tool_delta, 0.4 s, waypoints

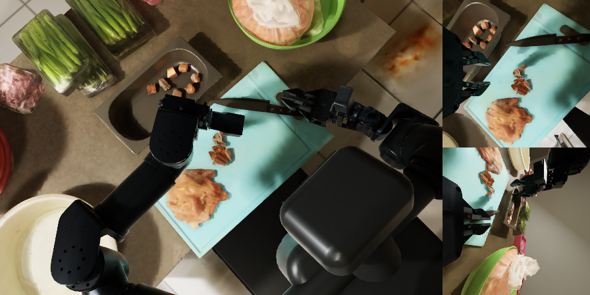R 173 884 271, -87 30 39, 39 -4 92, 8. L -81 905 191, -3 100 2, -17 1 -99, 40. Camera 1012, 0 99 16, 100 0 0

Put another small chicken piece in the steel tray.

R493509473496501509501 L494502502501501498499
